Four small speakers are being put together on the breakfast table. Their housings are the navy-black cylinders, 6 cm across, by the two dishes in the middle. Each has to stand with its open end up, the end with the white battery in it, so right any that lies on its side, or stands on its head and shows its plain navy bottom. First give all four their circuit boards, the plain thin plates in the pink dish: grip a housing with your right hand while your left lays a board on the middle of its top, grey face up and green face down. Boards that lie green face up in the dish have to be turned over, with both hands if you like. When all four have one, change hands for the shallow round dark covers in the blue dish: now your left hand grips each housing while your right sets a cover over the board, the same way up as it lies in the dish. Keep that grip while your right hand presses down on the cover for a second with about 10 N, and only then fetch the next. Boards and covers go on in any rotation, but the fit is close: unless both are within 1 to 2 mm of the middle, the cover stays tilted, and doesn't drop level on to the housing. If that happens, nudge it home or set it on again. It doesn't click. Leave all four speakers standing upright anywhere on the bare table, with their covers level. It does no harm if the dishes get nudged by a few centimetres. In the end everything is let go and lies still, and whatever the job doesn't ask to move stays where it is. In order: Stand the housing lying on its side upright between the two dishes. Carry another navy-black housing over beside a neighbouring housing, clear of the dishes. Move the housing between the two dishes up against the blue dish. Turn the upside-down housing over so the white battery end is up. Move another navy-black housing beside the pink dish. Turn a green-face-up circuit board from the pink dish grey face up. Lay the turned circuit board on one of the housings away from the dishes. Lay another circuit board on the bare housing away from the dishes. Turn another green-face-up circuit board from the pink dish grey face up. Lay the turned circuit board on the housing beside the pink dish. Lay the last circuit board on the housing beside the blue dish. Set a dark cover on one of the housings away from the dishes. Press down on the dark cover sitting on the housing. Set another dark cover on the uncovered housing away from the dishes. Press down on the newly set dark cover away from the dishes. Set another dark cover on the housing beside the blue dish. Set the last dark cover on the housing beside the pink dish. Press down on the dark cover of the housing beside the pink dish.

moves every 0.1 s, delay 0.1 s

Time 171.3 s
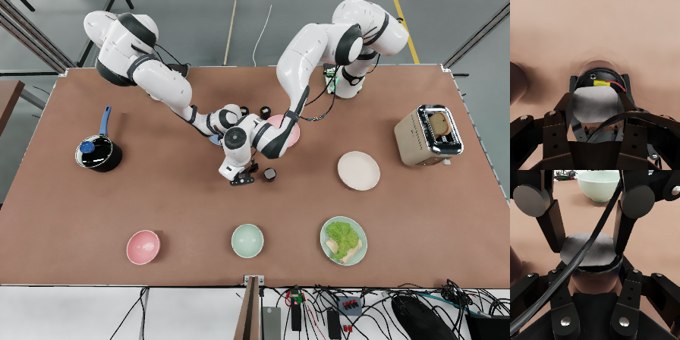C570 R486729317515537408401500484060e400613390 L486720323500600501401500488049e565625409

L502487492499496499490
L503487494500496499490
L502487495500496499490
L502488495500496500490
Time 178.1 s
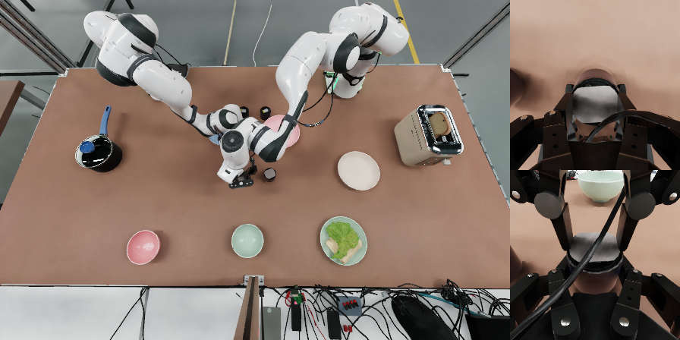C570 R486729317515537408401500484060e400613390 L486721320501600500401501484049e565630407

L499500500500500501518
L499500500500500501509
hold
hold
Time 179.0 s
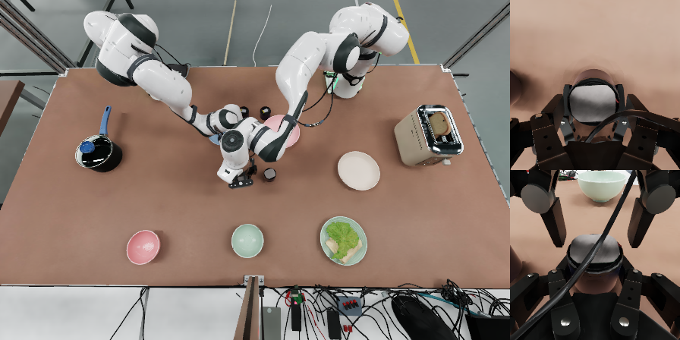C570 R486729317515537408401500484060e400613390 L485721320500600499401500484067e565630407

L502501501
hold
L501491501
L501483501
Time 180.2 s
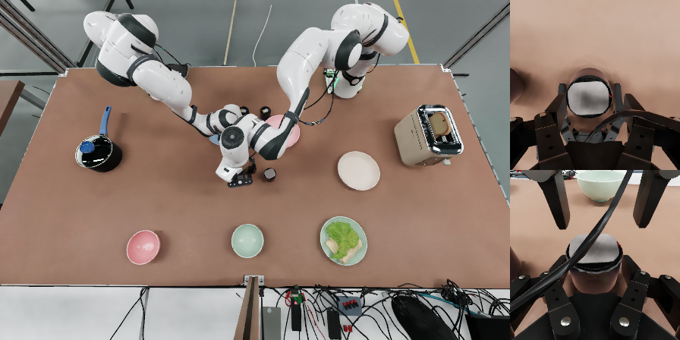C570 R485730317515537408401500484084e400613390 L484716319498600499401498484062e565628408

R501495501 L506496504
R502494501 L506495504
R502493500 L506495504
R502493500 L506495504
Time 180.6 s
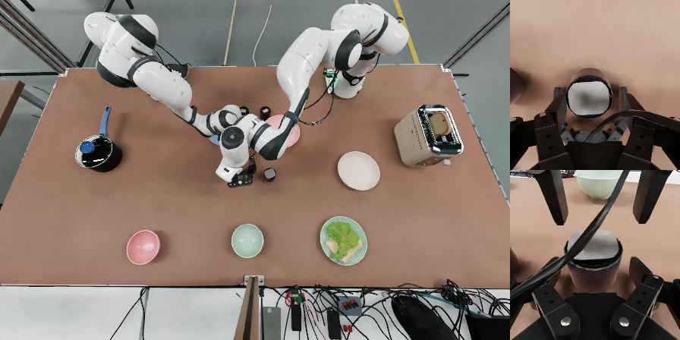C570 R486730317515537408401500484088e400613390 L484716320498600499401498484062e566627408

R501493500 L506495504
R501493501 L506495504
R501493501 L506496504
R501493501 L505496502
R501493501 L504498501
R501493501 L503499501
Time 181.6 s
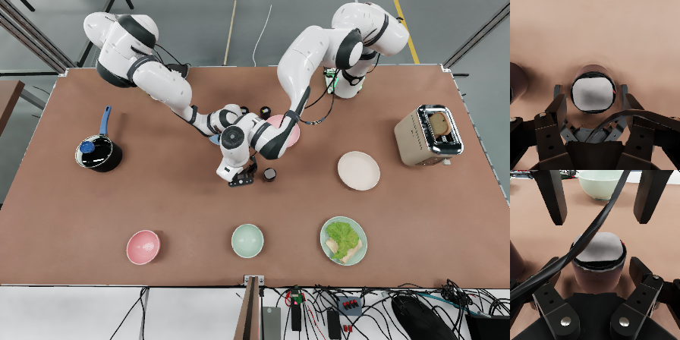C570 R487729318515537409401501484088e399612390 L485715320499600500401499484062e566627408

R487462541
R482457546
R478460543
R476466538497501501500
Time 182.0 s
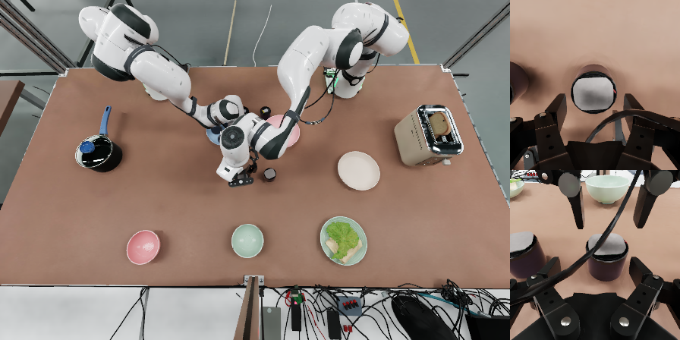C570 R489722327517538409402502483088e398607393 L485715321499600500401500484062e566627408

R471469546495501500460e492462525
R468471555493501499460e494465526
R464468570491501498460 L501500500
R462465580489500498460
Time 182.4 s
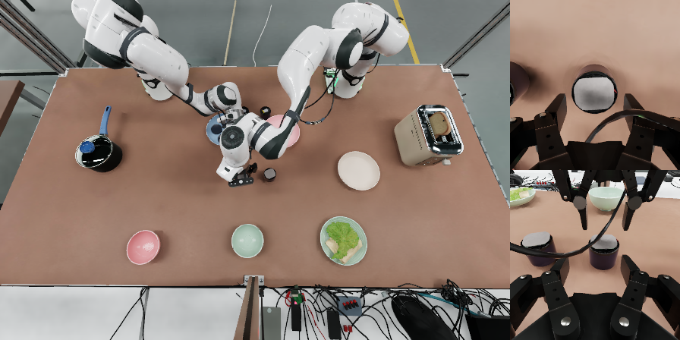C570 R485714343518533407402500481053e398598399 L486715321500600500401500484062e566626408

R461460585488499498474 L506501508499506499500
R461456586486499497479 L510502516499511499500
R462454584485499497493e510469540 L519504532499521500500
R463453582485498497500e511476536 L526504546498529501500
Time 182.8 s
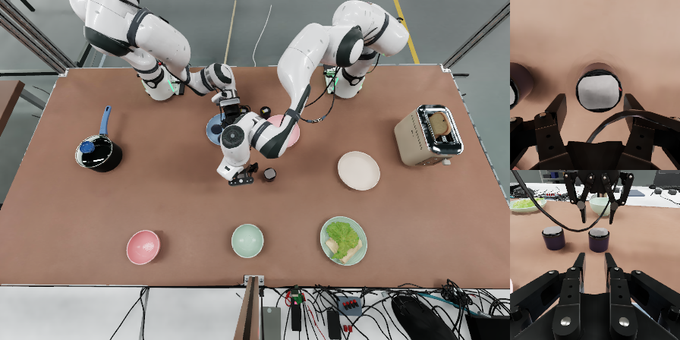C570 R478706369520523405402500479026e400593405 L487716323501600500400501492062e566621411

R466459571487498497500 L535505560499536501500
R469467560489498497500 L542504570499539501500
R475476538491499498500 L545503576500541501500
R481482523493500498500e506499507 L546503577500542502500
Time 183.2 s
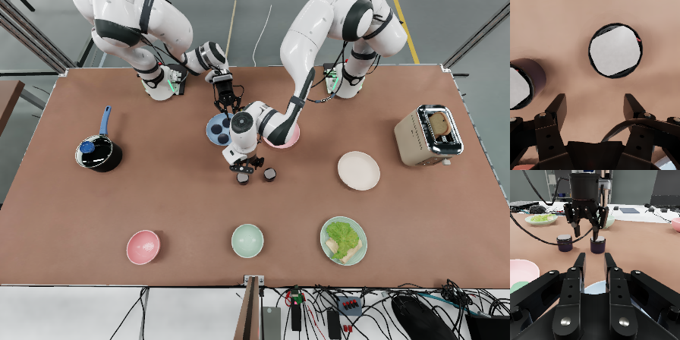C570 R472697389524513404403500476026e403590411 L496718338502600498405502530062e568604421

R485487509495501498500e501502498 L546503575499542502500
R486492502497502498500 L544502572499542503500
R486498499 L543502570498542503500
R488501499e496510485 L541501567498542503500
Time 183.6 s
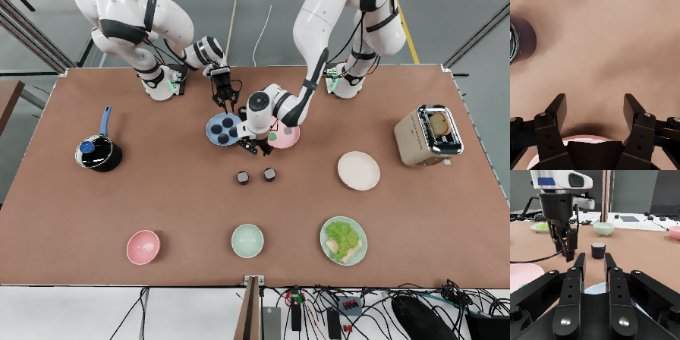C570 R471693392524509403403500476026e405591411 L509721359501600498426502567062e577588430

R489500500e495512483 L538500562498540504500
R490500501 L535500558498538504500
R491502501 L526503543498529504500
R492502501e495514482 L519507530498522504500
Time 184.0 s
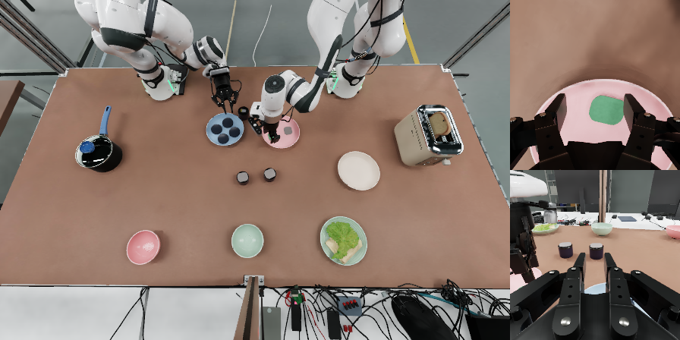C570 R469693391522509403403502478026e404593407 L520723378500600499457501590062e586579435

R493500502e495514482 L509511514498513503500
R493500502 L501514503498507503500
R492502502 L496510496498503503500
R493501502e495514484 L493507492498501503500
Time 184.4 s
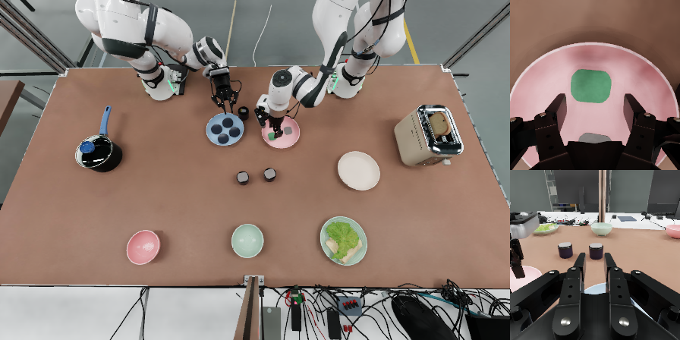C570 R469694391522509403402502478026e403597403 L524726384499600499467501594062e588577436

R494499502e495511487 L492506491498501503500
R494500502 L492505490498500503500
R494502502 L492505490498500503500
R495501502 L493505490498500503500
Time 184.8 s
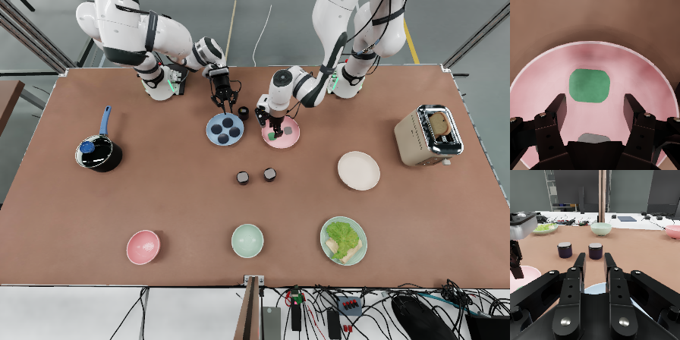C570 R469694391522509403403502478026e402599400 L524727384499600499467501594062e588577436

R496499502 L493505490498500503500
R496499502 L493505491498500503500
R496499502 L492505491498500503500
R496499501 L492505491498500503500
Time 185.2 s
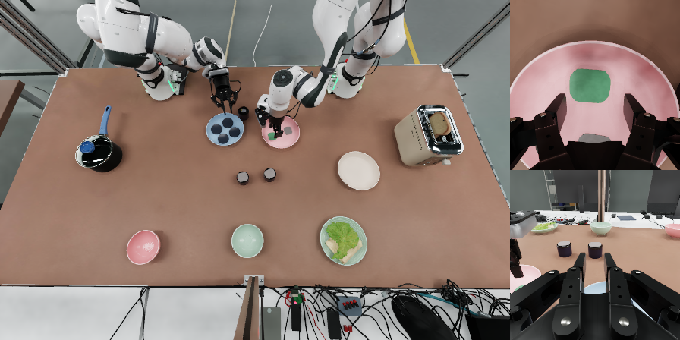C570 R469694391522509403403502478026e402600400 L524727384498600498467501594062e588577436

R496499501 L492505491
R496499501 L492505491
R496499501 L492505491
R496499501 L492505491
R496499501 L494505492
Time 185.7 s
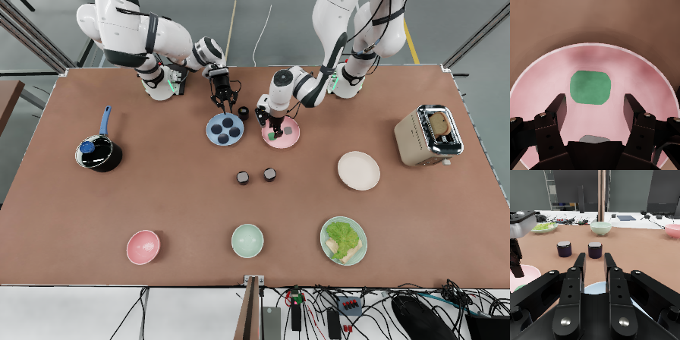C570 R469694391522509403403501478026e402600400 L524727383497600497467502594062e588577436

R497499501 L495504494
R498499500 L496502496
L496500498
L495499499
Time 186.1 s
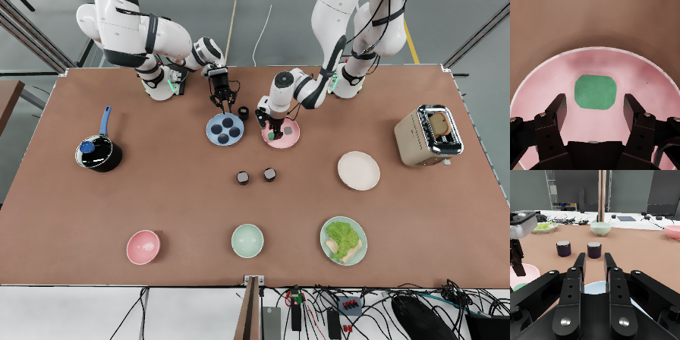C570 R468694392523509403403500477026e402600400 L524728381496600496467502594062e587578435

L495498499
L495498499
L496498499
L496498499
L496498499
L496498499
L496498499
L496499499
L498499500
hold
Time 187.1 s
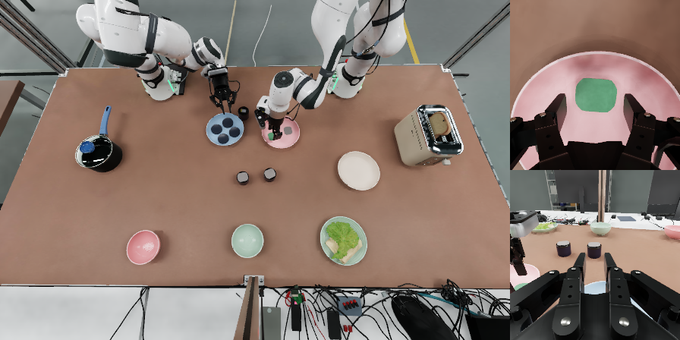C570 R468694392523509403403500477026e402600400 L522728381496600496467502594062e587578435

hold
hold
hold
hold
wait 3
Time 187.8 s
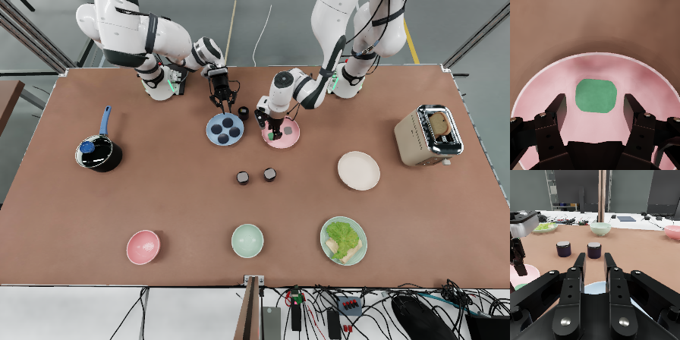C570 R468693392523508403403501477026e402600400 L522728381495600496467502594062e587578435

hold
hold
hold
hold
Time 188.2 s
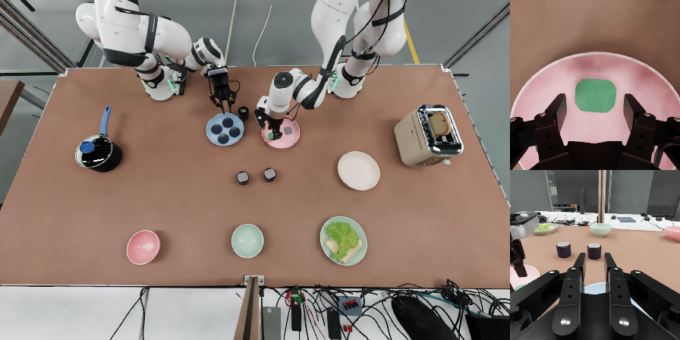C570 R468693391523508403403501477026e402600400 L522728381496600497467502594062e587578435

hold
R501501500499500504500 L500501500
R501501500498499508500 L499503500
R504501498494498525500 L499507500
R506501496490497541500e505490513 L499511500
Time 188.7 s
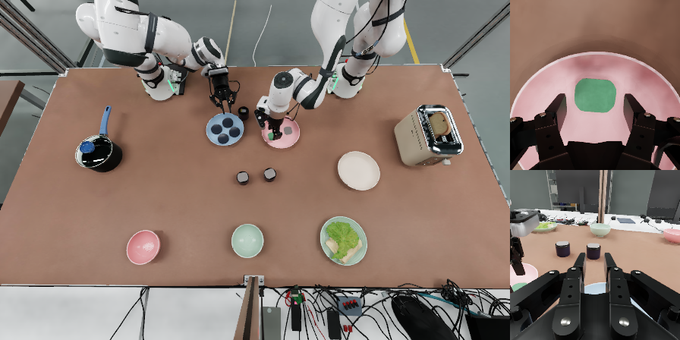C570 R468693391523508403403491476026e402599400 L523728381496600497467502594062e586578435

R508501494486496556500e508484521 L499512499
R509500493483496564500 L498512498
R509500493482496568500 L498510496
R509499493481496570500 L497508495
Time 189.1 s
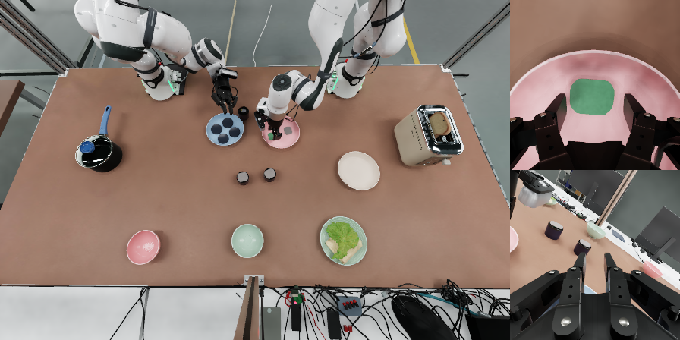C570 R470694390524508403430432477026e403596404 L523732382497600498467501594062e585580434

R509498493481497570500 L498506495
R508498492481497571500 L498505495
R508499492481498571500 L498505496
R507500492481498571500 L498505496
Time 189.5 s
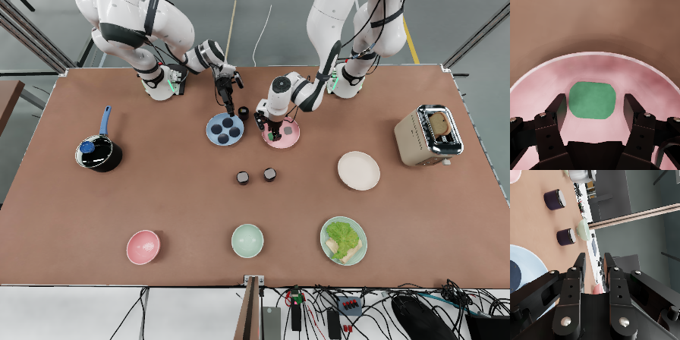C570 R474693388525506403498400493026e406591412 L523733382498600498467501594062e584581434

R506501492481499571500 L497504496
R506502493481499571500 L497503496
R505503493482500572500 L498502496
R505503493482500572500 L498502496
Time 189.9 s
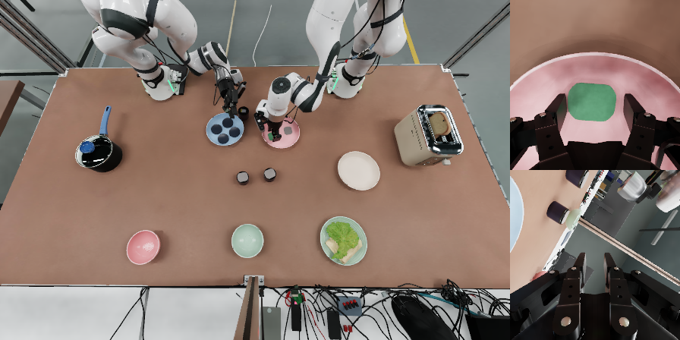C570 R477692385525503403567427515026e408588417 L523734382498600498467501594062e583581433

R505503493482500572500 L498502496
R505503492482500572500 L498502496
R505504492482501572500 L498502496499500501494
R504504492481501572500e512498521 L498502496499500501494
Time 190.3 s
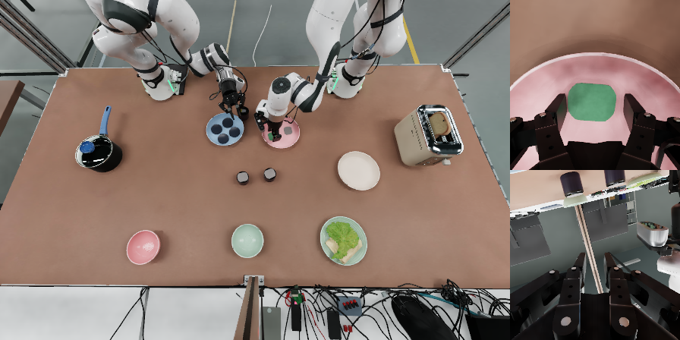C570 R479692383526502403597497525026e410587422 L523734382497600498467501594062e583581433

R504505493481502572500e513499521 L498502496499500501495
R504505493482502572500 L499503493
R505504494482502572500 L500503494
R504505493482502573500 L500503494
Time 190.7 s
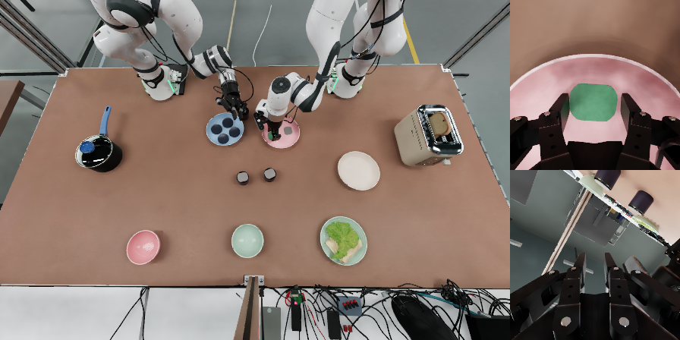C570 R482692381526500403570569519026e412587426 L522734382497600499467500595057e583581433

R503506492483503568500 L500503495498500501494
R501507493484503563500 L500503495498500501494
R500508495489503545500 L500503495498500501494
R498508497494503529500 L501504493
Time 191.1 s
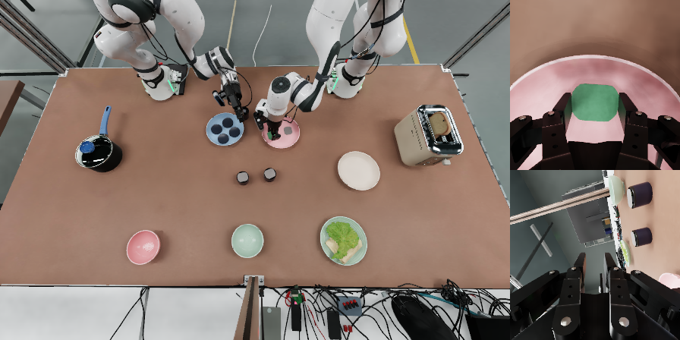C570 R485691379526499403514599502026e413586428 L522733383497600499468500595051e583581433

R496509498497503515500 L501504493
R495509498499503508500 L501504494
R494509499500503505500 L502504495498499501491
R495508499501503503500 L502504495498499500491
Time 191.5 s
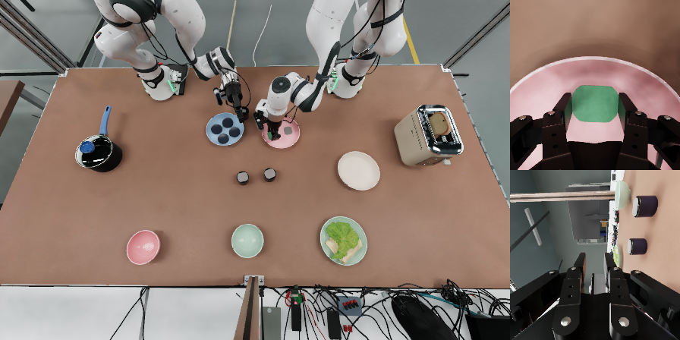C570 R485691379525499403502600499026e414586429 L522733382497600498468501595051e583581433

R495508499501503502500 L502504495499499500491
R495508499501503502500 L503504495499499500493
R495508499501503502500 L503504495499499500493
R495508499501503502500 L503504495499499500493
R495508499501503502500 L503504495
R495508499501503502500 L503504495
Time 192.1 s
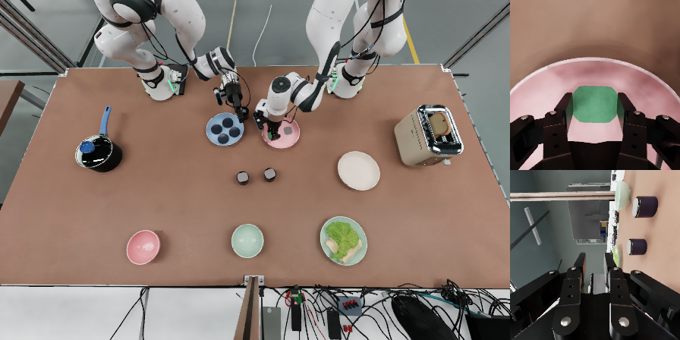C570 R485691379525499403502600499026e414586429 L521733382496600498468501595049e583581433

R496507500501502502500 L503504495
R498506500 L503504495
R499504500 L503504496
R499503499 L503504496
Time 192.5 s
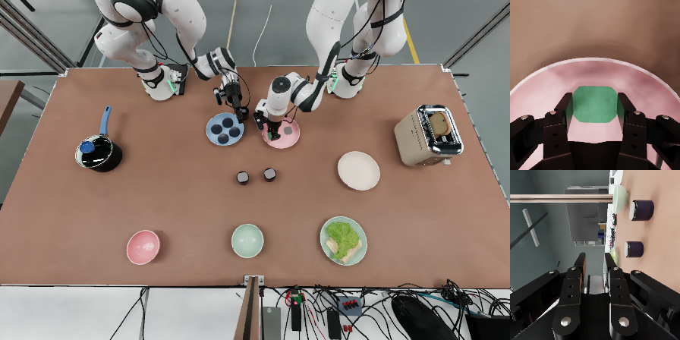C570 R484692379524500403500600500026e414587430 L521733382496600498468501595049e583581433

R499503499 L503504496
R499503499 L503504496
R499503499 L503504496
R499503499 L503504496
R499502500 L503504496
R500502500 L503504496
L503504496
L503504496
L503504496
L503504496
L503504496
L503504496
L503504496
R501502494 L503500496
R503502488 L503495496
R503502486 L503482496
R504501487 L502469496
